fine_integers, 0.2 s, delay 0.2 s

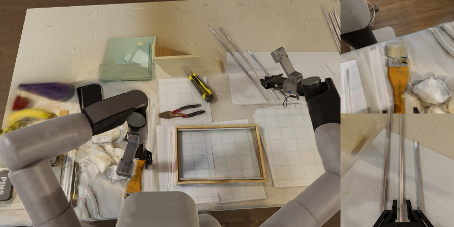R 633 -423 22, 62 29 -73, 43 -90 1, 16. L 300 98 45, -32 9 -94, 25 97 0, 52. Camera 8 -13 1038, 44 -1 -90, -5 -100 -1
63322,-42299,2185,-27153,-6177,-10726,1564,30021,9831,4500,-3574,-27792,-676,5165

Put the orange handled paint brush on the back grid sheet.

62484,-42799,5203,-27122,-6184,-10770,1574,29487,9848,3040,-3609,-27753,-651,5242
